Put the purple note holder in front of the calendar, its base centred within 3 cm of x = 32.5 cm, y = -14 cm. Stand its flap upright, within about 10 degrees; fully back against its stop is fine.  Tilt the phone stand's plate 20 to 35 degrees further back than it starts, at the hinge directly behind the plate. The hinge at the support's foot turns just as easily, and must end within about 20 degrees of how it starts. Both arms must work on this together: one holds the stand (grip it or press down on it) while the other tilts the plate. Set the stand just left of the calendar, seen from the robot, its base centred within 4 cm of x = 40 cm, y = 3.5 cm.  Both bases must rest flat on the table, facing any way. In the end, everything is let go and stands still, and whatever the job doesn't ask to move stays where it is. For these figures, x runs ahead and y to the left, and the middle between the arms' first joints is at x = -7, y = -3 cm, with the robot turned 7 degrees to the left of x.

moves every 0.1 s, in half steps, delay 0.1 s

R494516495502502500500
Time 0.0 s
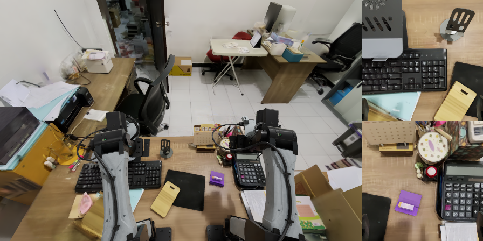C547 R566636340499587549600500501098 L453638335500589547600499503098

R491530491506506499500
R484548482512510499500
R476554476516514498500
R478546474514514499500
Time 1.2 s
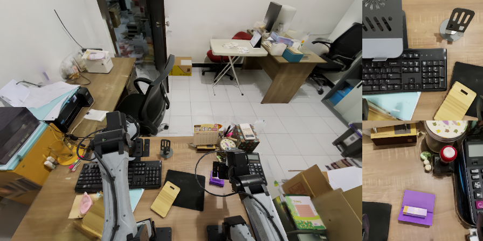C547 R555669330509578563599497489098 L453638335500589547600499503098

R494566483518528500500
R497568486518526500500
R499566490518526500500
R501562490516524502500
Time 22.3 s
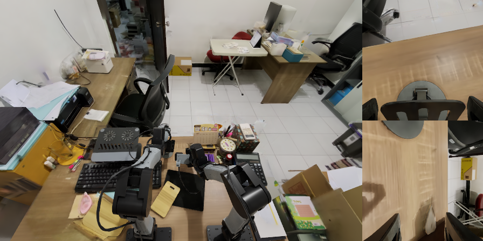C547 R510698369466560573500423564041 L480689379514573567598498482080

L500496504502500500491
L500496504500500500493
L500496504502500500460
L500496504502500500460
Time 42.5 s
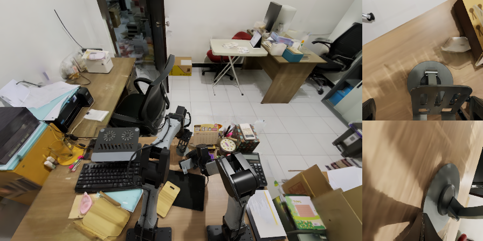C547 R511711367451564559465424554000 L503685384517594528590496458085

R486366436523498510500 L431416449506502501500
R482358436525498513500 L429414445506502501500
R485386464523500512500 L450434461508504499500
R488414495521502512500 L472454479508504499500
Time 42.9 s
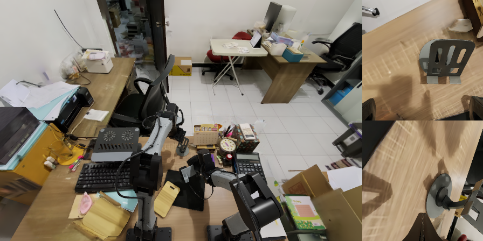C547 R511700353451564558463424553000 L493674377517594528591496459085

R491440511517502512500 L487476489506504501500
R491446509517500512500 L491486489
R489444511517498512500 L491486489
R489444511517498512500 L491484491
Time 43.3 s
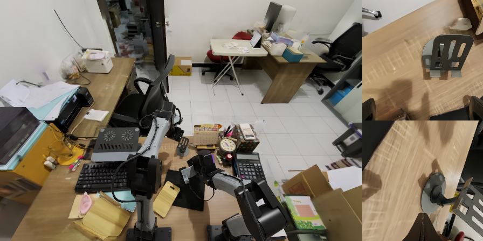C547 R511698352451564560464423553000 L491672376517594529591497458085

R489446511517498510500 L492480495
R491462507511498507500 L492482497
R494480503506498505500 L494488499
R494492501 L496498500
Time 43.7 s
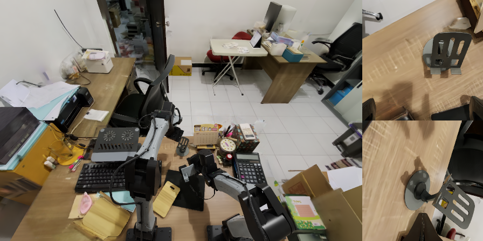C547 R510692354449558564467419548000 L491669376517593531590498457085

R496494502
R496496502
R498496502
R498496502
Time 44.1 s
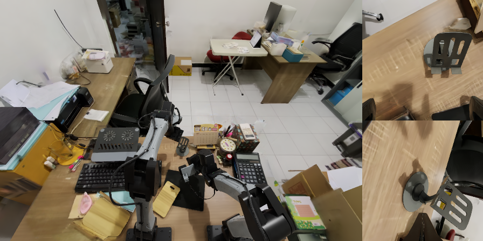C547 R510691354448557564468418547000 L490669376517593531590498457085

R500496502
R500496502
R500496502
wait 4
R499508508500504500500
R498516516500508500500
R499540526498518500500
R505568535494528497500
R510582537490534495500
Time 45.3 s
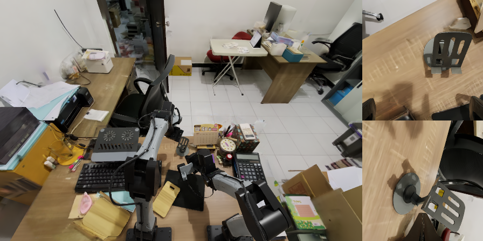C547 R508691357448552568471415544000 L490669375517593531590498457085

R514588538489538493500
R514576542491536493500
R511562547494532495500
R509544549496524498500
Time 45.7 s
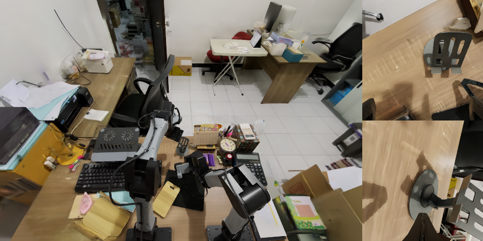C547 R507702362459556572477417551000 L490669375517593531590498457085

R506538545496516498500
R503528534498510496500
R505524527498508496500
R506526523498508496500
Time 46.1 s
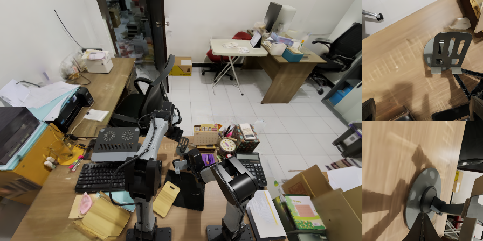C547 R506706369463556574480417552000 L490669375517593531590498457085

R506528525496506496500
R503526526496506496500
R503522528496506496500
R505522531496506496500
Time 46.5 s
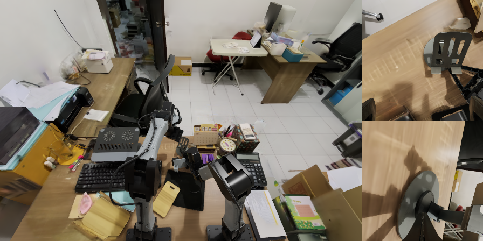C547 R504707373463555575481416551000 L490669375517593531590498457085

R507524531494506495500
R507526527494506495500
R508526523494504495500
R508526521494504495500
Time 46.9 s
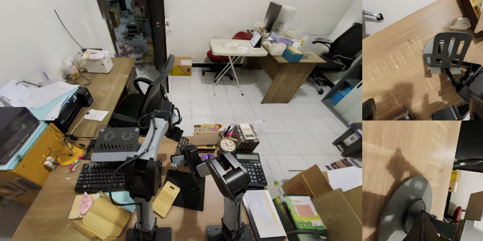C547 R502707376463555575481416551000 L490669375517593531590498457085

R510526521494504495500
R510526521494504495500
R510526521494504495500
R511526515494504495500
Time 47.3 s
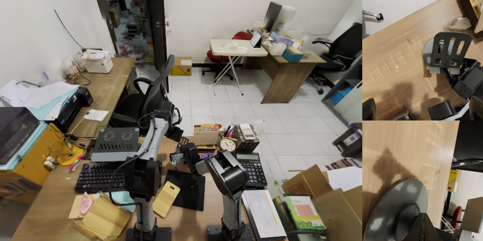C547 R501707379463555575481416552000 L490669375517593531590498457085

R513526509496504496500
R515526508494504495500
R516526506494504495500
R514524505496504496500
R516526506494504495500
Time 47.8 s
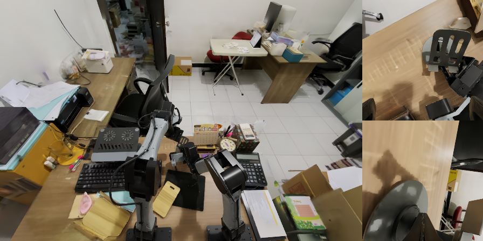C547 R501707380464555575481417552000 L490669375517593531590498457085

R514522503496504496500
R510512503
R504506502
R504506500
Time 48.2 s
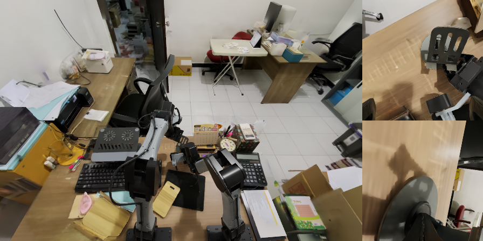C547 R502709381465556575481418553000 L490669375517593531590498457085

R502506498
R502506498
R504506498
R502506498
R502506498
R502506498
R502504496
R502504496
R502502496
R503498494
R503496492
R505494488
R506492484
R508490483
R508486479
R511484475
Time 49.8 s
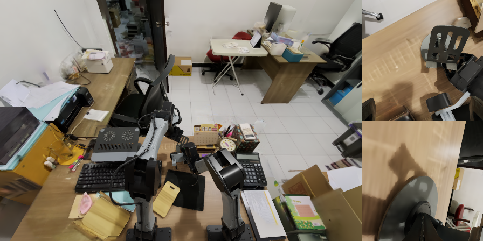C547 R503709381466556575481417553000 L490669375517593531590498457085

R509482473
R509478475
R507474473
R507470473
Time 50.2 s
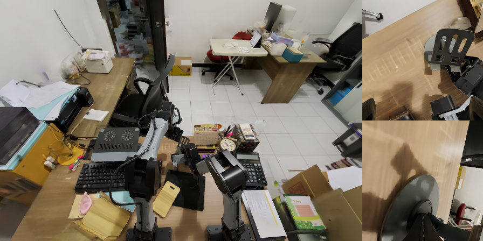C547 R505709378467558574480419555000 L490669375517593531590498457085

R507464471
R507458469
R509446467506498505500
R510434465508498505500
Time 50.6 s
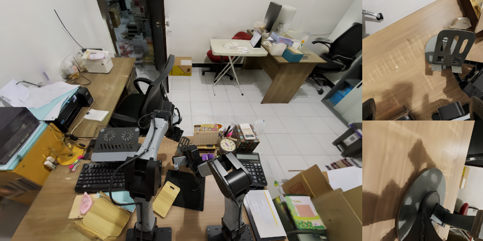C547 R507709374468560573479420556000 L490669375517593531590498457085

R510424459508498505500
R513420453508496505500
R517418449507498507500
R517420449507498507500
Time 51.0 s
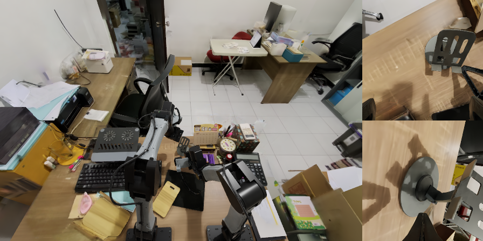C547 R510701367468561573479420557000 L490669375517593531590498457085

R508440465507496507500
R500460482507498507500
R497480488506498505500
R497486488
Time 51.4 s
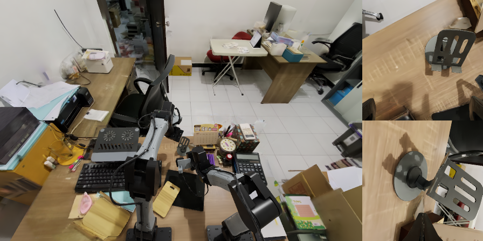C547 R512694363468559574479419555000 L490669375517593531590498457085

R497484490504498504500
R495480491504498504500
R495480493504498504500
R495488493
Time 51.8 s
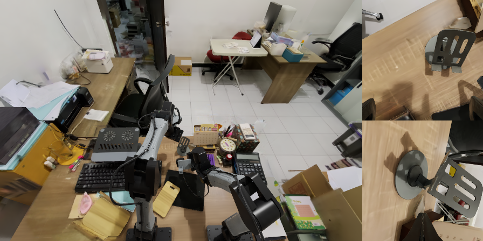C547 R513693363468558575480418554000 L490669375517593531590498457085

R497498494
R496502496
R496500498
R496498498
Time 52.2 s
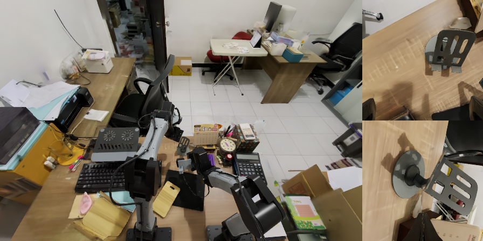C547 R513692362467557575480418554000 L490669375517593531590498457085

hold
hold
hold
hold
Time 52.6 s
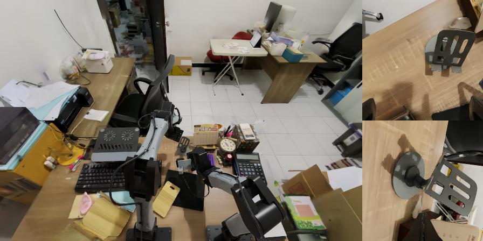C547 R512692362467557575480418554000 L490669375517593531590498457085

hold
R507498491 L512508501502504498500
R514494479 L522514502506506497500
R526492464 L544530502511510493500
R532490461 L561544492511514491500
R525494472 L556528483507514493500
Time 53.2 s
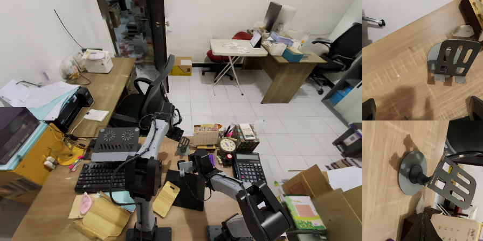C547 R515691356466557575480418554000 L493675379519591536590499456085

R520498484 L556514479507514491500
R517504490 L549504489511512489500
R517506490 L550508485511512491500
R515504495 L542504482507510493500
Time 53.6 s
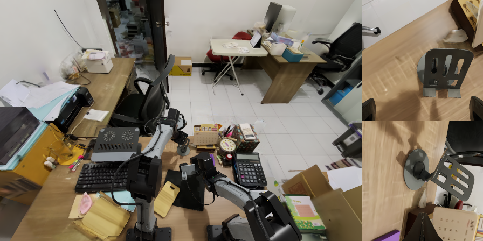C547 R516690353465557575481418554000 L498680380522590538588499452085

R512504499 L536500481505510492500
R512506501 L529498487507508493500
R510506501 L527500487505506492500
R510506501 L530502483505508492500
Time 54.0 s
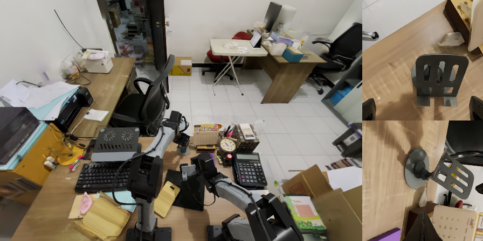C547 R516689353465557575481418554000 L501683380524589540586499450085

R510506503 L530498485505506492500
R508504501 L526502482503506494500
R504504500 L525502486503506494500
L523502486501506494500
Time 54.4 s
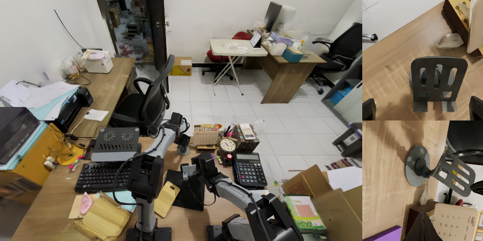C547 R518690353466557575481418554000 L502684380524588541586499449085

L522500484501506494500
L522500484501506494500
L520500482500506496500
L520498482500506496500
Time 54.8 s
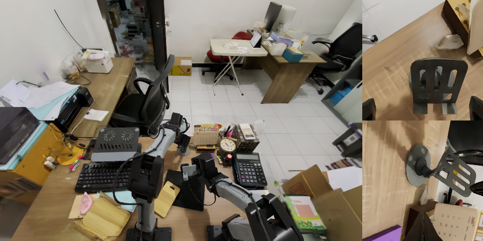C547 R518690353466557575480418553000 L502685380525588541586499449085

L520498484500506496500
L517492488500504496500
L511486493
L506486497
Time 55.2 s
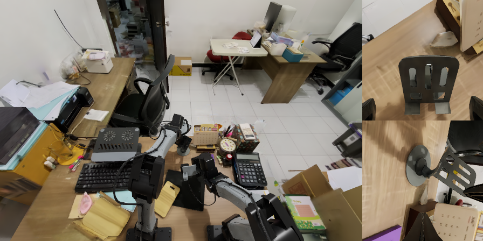C547 R518690353466557575480418553000 L504686379526588539585498447085

L502490498
hold
hold
hold
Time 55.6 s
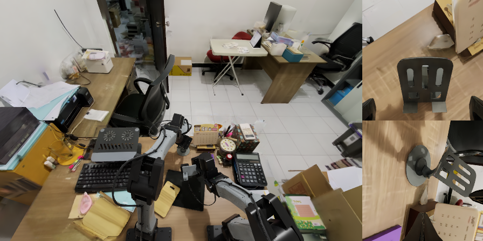C547 R518690353466557575480418553000 L505684378527587540585498447085

L502506500
L504512502
L505520507
L509528511
L509540513
L509552513
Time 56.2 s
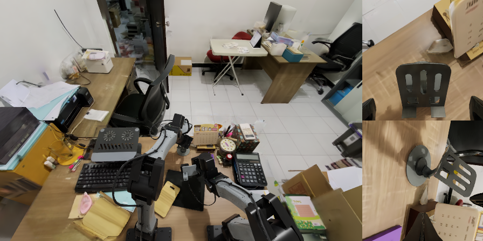C547 R518690353466557575480418554000 L506684380529586543585498447085

L507562509492500503500
L505566507492500503500
L503558506492500503500
L502554504492500503500
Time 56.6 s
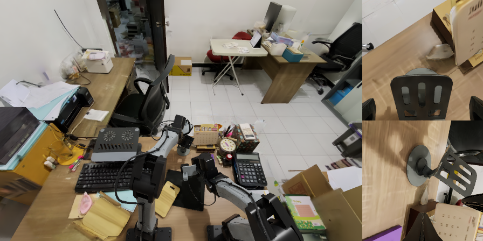C547 R518690353466557575480418554000 L508687381529585544585498447085

L502548504492498503500
L500544502492498503500
L500542502492500503500
L498540502494500503500
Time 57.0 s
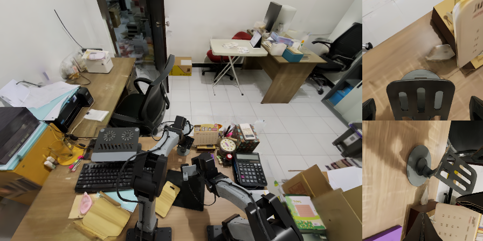C547 R518690353466557575480418554000 L509689382529585543585498447085

L498540502494500503492
L498540500491500505492
L498538502491500505492
L498538502491500505500
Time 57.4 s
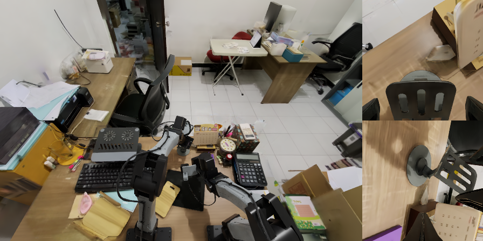C547 R518690353466557575480418554000 L509690382529585543585498447077

L498534502494500503493
L498524502496500504494
L498510504
L500504504
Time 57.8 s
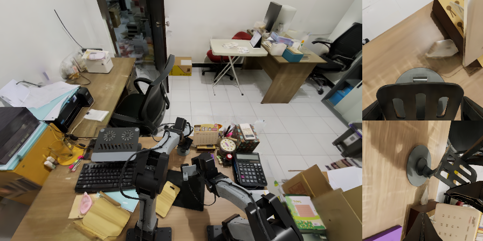C547 R518690353466557575480418554000 L509694382528587540585497447069

L500500504
L500498504
L500496504502500500460
L500496504502500500460
